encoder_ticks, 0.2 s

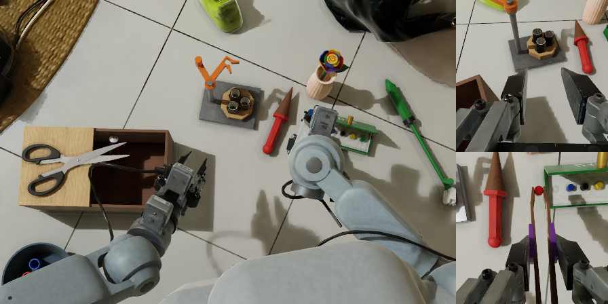R joints -71 71 -1 109 82 -28 82, 321 -157 128, 26 -13 -96, -44 -90 0, 25. L joints 49 -29 51 -118 -46 2 -33, 319 82 203, 65 -45 -62, -57 -82 0, 32. Camera 115 53 1435, 16 -3 -99, -17 -99 0
1243,2860,2035,3290,2986,1729,2976,25,2601,1720,2633,705,1522,2075,1677,32

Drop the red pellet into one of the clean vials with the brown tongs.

1275,2844,2002,3302,3020,1755,3006,18,2601,1720,2633,705,1522,2075,1677,32
